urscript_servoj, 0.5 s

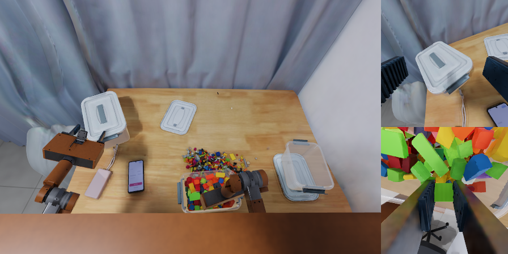R joints 90 -107 -104 -102 -17 101 -9, 234 -112 147, 7 3 -100, 32 -95 -1, 19. L joints -64 -82 106 -129 30 38 -10, 460 400 313, 93 2 -37, -11 -94 -33, 88. Torso joints 359. Base. Camera 64 -2 920, 56 0 -83, 0 -100 0
servoj([1.5622, -1.8726, -1.8113, -1.7843, -0.2888, 1.7681, -0.1513]) # right
rq_move(201) # right
servoj([-1.1177, -1.4350, 1.8552, -2.2496, 0.5198, 0.6698, -0.1778]) # left
rq_move(0) # left
set_torso([0.359])
set_base([0.000, 0.000, 0.0000])

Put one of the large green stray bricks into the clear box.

servoj([1.5560, -1.8618, -1.8079, -1.7503, -0.2781, 1.7254, -0.1421]) # right
rq_move(242) # right
set_base([0.000, 0.000, 0.0004])
